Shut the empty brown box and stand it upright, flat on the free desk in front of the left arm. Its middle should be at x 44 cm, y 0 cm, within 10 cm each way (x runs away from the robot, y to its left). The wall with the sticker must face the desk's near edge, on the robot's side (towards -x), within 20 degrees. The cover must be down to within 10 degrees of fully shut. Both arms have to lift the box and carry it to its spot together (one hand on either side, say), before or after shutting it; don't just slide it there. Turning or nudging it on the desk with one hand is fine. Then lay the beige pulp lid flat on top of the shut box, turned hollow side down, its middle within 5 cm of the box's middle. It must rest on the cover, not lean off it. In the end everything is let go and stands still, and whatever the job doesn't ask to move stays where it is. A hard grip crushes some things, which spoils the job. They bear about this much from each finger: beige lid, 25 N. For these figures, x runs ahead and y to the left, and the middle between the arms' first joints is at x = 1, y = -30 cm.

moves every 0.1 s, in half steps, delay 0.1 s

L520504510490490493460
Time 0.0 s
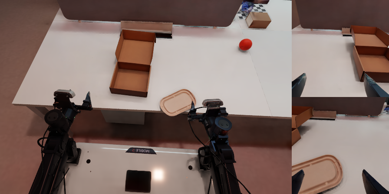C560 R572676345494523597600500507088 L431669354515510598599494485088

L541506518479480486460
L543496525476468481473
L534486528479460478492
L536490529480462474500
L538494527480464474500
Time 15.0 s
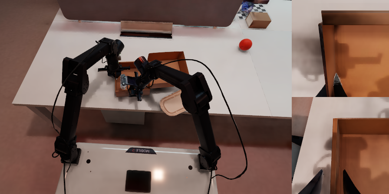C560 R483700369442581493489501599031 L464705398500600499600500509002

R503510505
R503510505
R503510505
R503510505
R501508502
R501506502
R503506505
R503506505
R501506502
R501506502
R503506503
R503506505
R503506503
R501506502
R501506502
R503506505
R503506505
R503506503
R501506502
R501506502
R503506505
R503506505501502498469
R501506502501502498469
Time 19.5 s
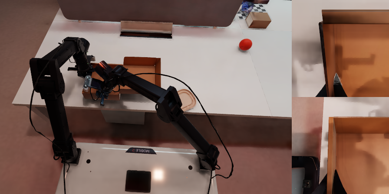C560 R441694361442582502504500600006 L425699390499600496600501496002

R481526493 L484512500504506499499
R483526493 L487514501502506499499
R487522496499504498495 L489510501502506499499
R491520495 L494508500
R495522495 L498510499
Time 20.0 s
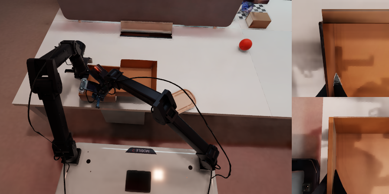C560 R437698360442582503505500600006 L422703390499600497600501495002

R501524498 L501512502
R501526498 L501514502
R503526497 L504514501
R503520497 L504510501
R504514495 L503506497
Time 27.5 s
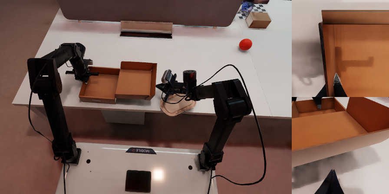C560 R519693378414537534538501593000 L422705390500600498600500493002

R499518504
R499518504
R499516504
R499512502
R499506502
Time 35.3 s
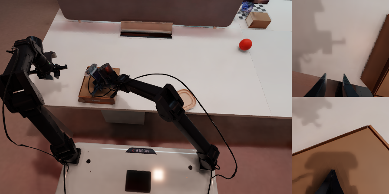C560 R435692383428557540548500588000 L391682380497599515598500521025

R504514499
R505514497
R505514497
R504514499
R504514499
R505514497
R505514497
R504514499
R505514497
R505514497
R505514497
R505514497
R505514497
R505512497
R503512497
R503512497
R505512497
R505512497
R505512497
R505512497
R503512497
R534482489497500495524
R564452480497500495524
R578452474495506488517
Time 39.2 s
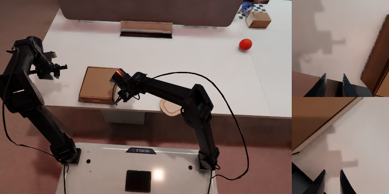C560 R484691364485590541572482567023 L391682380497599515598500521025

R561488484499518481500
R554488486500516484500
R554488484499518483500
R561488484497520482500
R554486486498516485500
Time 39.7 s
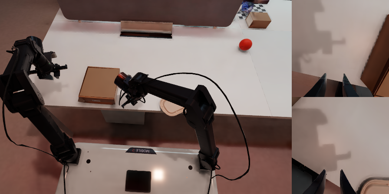C560 R498693359506593537576472558023 L391682380497599515598500521025

R556488485499516483500
R563490484499520481500
R556490487499518483500
R556490487499518483500
R556490487499518483500
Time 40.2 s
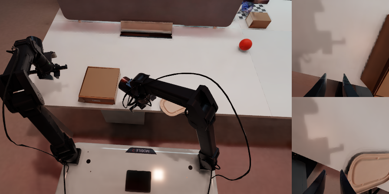C560 R511693354525592531577462551023 L391682380497599515598500521025

R556492487499516481500
R535490495503510490500
R527490499504508493500
R525488499504508493500
R527488499502510492500
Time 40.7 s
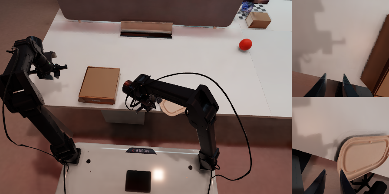C560 R520694350537589526577455545023 L391682380497599515598500521025

R523488498502508494500
R518490501504506495500
R516492502504504495500
R516490502503504497500
R516492502503506497500
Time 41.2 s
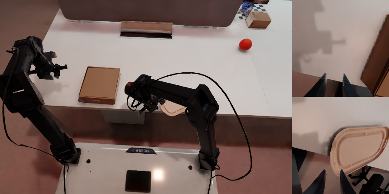C560 R524694349543587523576451543023 L391682380497599515598500521025

R516490502503506497500
R509490505
R505490505
R500490508
R500490508
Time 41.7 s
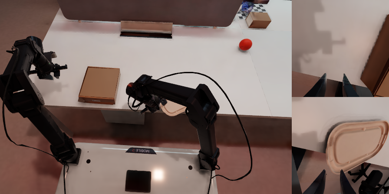C560 R526694348546586521576450541023 L391682380497599515598500521025

R500488508
R500488508
R500488508
R500490508
R500490508
R498490508
R498492508
R498492508
R498492506
R498492506
R498492506
R498492506
R498492506
R498494506
R499496504
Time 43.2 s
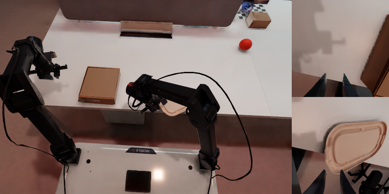C560 R526693349545586522576449541023 L391682380497599515598500521025

hold
hold
R501520502
R501538502
R502546501
R502542501
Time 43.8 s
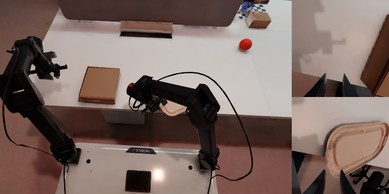C560 R527697349545586523577450540023 L391682380497599515598500521025

R502534501
R502528501
R504526501
R506524502
R506522502
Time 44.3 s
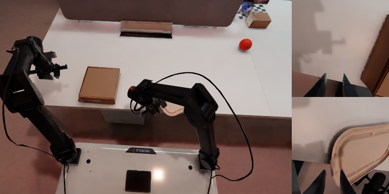C560 R527703349544587523577450539023 L391682380497599515598500521025

R504522501
R504522501
R504518499
R504512499
R502508499
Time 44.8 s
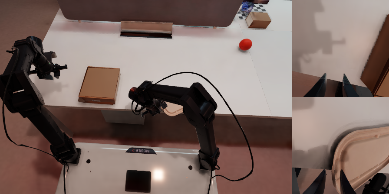C560 R528705350544587523577450539023 L391682380497599515598500521025

R502508499
R502508499
R502506499
R503506497
R503508497
R503506497
R502506499
R502506499
R503506497
R503506497
R502506499
R502506499
R503506497
R502506499
R502506499
R503506497
R502506499
R502506499
R502506499
R503506497
R503506497
R502506499
R501506498
R501506498
R501504498
R501504498
R501504498
R501504498499500498494
R501504498499500498494
R501504498498500499488
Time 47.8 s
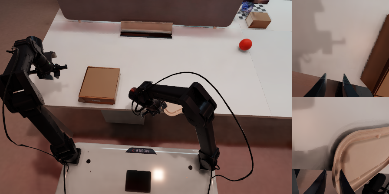C560 R528706350545586523577449540018 L391682380497599515598500521025

R501502498500500500490
R501502498500500500492
hold
hold
hold
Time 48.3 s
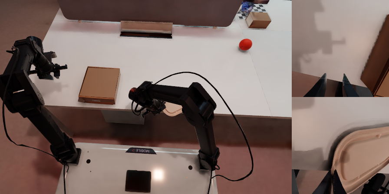C560 R528706350545586523576449540005 L391682380497599515598500521025

hold
R498502499500500500496
hold
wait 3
R496462505499502504504
R495422511500502506500
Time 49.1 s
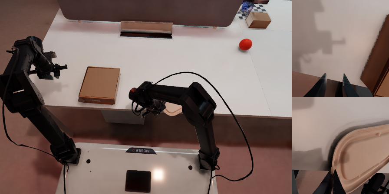C560 R528705350545586523577449540004 L391682380497599515598500521025

R493400525507502519500
R494404536511504528500
R491412545514506533500
R486416548515504535500
R484416550515504535500
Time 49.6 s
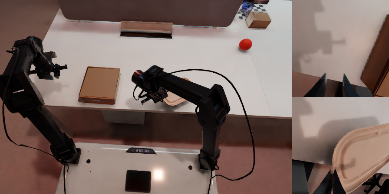C560 R525683359528591529587463532004 L391682380497599515598500521025

R481414553516504538500
R481414553516504538500
R479412552516504538500
R479412552518504538500
R479412552518502538500
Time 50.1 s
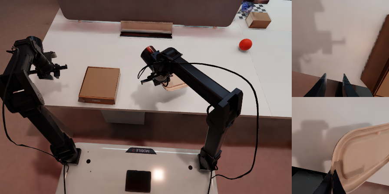C560 R522664371503592540596486523004 L391682380497599515598500521025

R479410554518502538500
R478408556518504538500
R484442535511502526500
R489478516505500512500
R493498502
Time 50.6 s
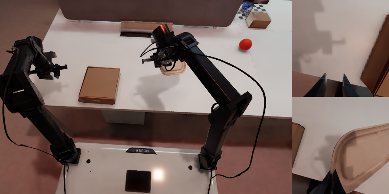C560 R519649380485586549598505520004 L391682380497599515598500521025

R495498503
R495496503
R495496503
R495496503
R495496503
R495496503
R493496502
R495496503
R495496503
R495496503
R495496503
R495496503
R495496503
R495496503
R495496503
R497498503
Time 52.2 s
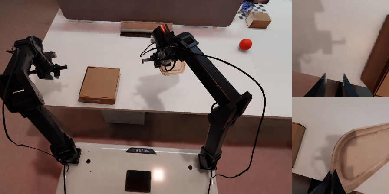C560 R519649380485585550598506520004 L391682380497599515598500521025

R498498501
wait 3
R489492501503500518500
R479488500507502535500
R473480499510504544500
R472474503512504547500
R470474502509502548500
R470476502507502548500
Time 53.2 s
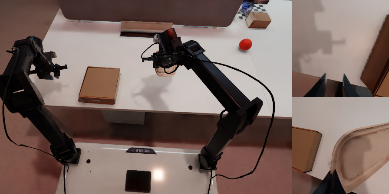C560 R514648379462575554592533519004 L391682380497599515598500521025

R470474502505500549500
R470472502505500549500
R470472502505500549500
R471472500505498549500
R471470500503496549500
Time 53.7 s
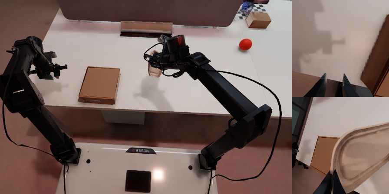C560 R508645379438556555575564519004 L391682380497599515598500521025

R473468501501494548500
R471468498501494550500
R471468498501492550500
R471468498501490550500
R474466497499490548500
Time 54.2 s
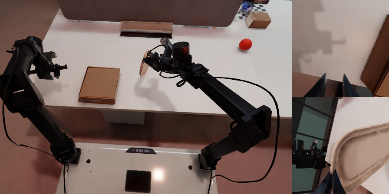C560 R501641378418528551543588519004 L391682380497599515598500521025

R469472498499488548500
R463480500497488547500
R448498502496486543500
R435508503497484539500
R442510498498486531500
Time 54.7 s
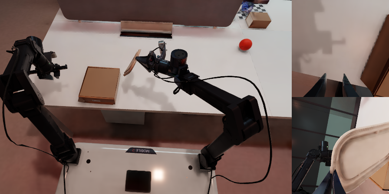C560 R492642379410505543514597518004 L391682380497599515598500521025

R446512501498488529500
R439512502500486531500
R439516504498488529500
R437512501500486531500
R439506504502488532500
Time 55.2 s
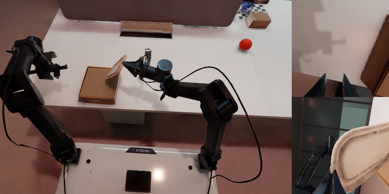C560 R475650380406486532489599513004 L391682380497599515598500521025

R445510503500488529500
R466500503500494521500
R476496504501496517500
R476496506501496517500
R476504506500496516500
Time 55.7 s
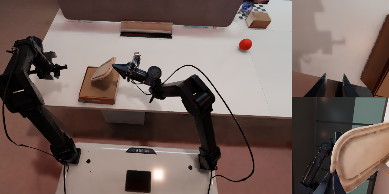C560 R467654381407474527476597510004 L391682380497599515598500521025

R477504502501496513500
R483498501501498511500
R487496503501500511500
R489498503502500509500
R489500501500498508500
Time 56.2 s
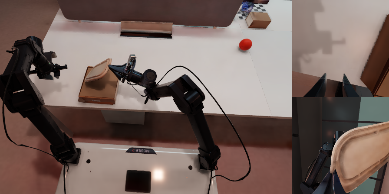C560 R462656381408468525469595508004 L391682380497599515598500521025

R489498503500498508500
R491496502500500508500
R496496501
R499492502
R501492502
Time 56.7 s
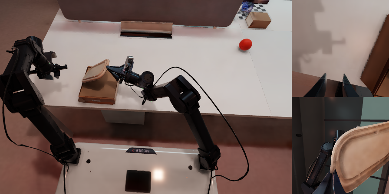C560 R460657381409466524466594506004 L391682380497599515598500521025

R503492503
R503494503
R501494502
R501494502
R503494503
R503494503
R501494502
R501494502
R501494502
R501494502
R503494503
R501496502
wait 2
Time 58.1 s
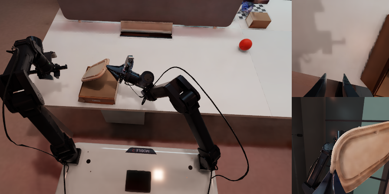C560 R460656381410465524465593507004 L391682380497599515598500521025

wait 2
R502510501
R502520501502500499500
R501528498
R499528496
R501516496501498498514
R501508498501498498511
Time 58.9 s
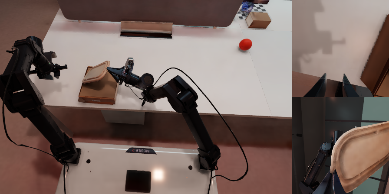C560 R460661381410465524466594507007 L391682380497599515598500521025

R499502496501498498507
hold
hold
hold
R507506496498500491500
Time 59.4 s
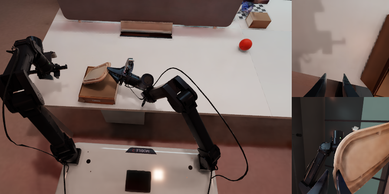C560 R460661381409465524466594507014 L391682380497599515598500521025

R516508494497500482500
R520514495496500478511
R519520497496500476511
R516536496495498474513
R516540496493498473508
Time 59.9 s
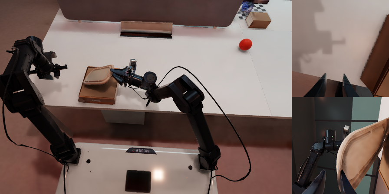C560 R464666379405481525481598503027 L391682380497599515598500521025

R516540496493500473515
R516540494495500474511
R514544496495500474516
R511546497493500473511
R507544498494500476514
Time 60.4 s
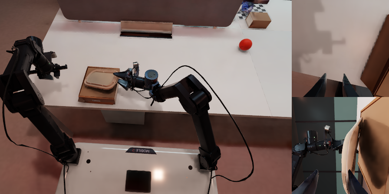C560 R467676379404502526502600498051 L391682380497599515598500521025

R503542497494498478509
R502538499495498480509
R500532500496500484505
R499516502501500490500
R499512502502500494512
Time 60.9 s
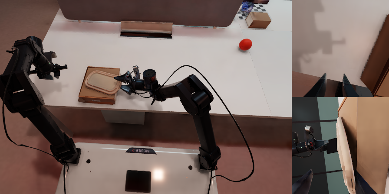C560 R468685378405517525516599494063 L391682380497599515598500521025

R498512501501500498512
R498514501501500498507
R498518501
R497516503
R497514503
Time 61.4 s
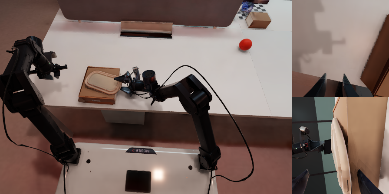C560 R468688379405519525518598494074 L391682380497599515598500521025

R499508502
hold
hold
hold
hold
